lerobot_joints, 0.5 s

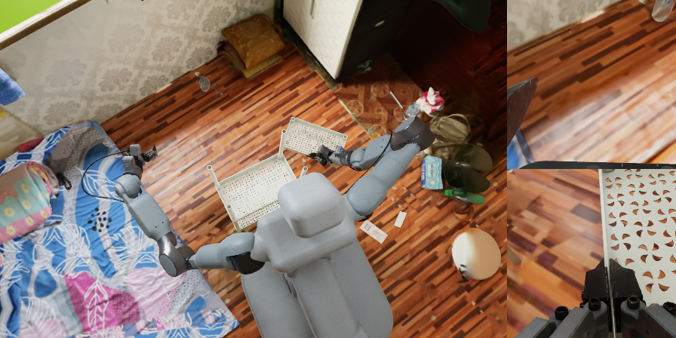R joints 16 24 -122 96 65 32 4, 366 -260 184, 54 56 -63, 72 -69 0, 3. L joints 39 -45 -31 -70 -15 35 46, 661 456 378, 75 -30 -59, -37 -93 -1, 101. Camera -99 204 2017, 27 -10 -96, -39 -92 -2
{"right_j1.pos": 16.1, "right_j2.pos": 24.4, "right_j3.pos": -122.1, "right_j4.pos": 96.1, "right_j5.pos": 65.3, "right_j6.pos": 32.1, "right_j7.pos": 3.7, "right_grip.pos": 3, "left_j1.pos": 39.4, "left_j2.pos": -44.8, "left_j3.pos": -30.6, "left_j4.pos": -69.8, "left_j5.pos": -14.8, "left_j6.pos": 35.0, "left_j7.pos": 46.5, "left_grip.pos": 100}

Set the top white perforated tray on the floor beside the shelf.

{"right_j1.pos": -5.4, "right_j2.pos": 31.7, "right_j3.pos": -109.1, "right_j4.pos": 84.1, "right_j5.pos": 67.1, "right_j6.pos": 37.7, "right_j7.pos": 8.7, "right_grip.pos": 0, "left_j1.pos": 39.4, "left_j2.pos": -44.8, "left_j3.pos": -30.6, "left_j4.pos": -69.8, "left_j5.pos": -14.8, "left_j6.pos": 35.0, "left_j7.pos": 46.5, "left_grip.pos": 100}
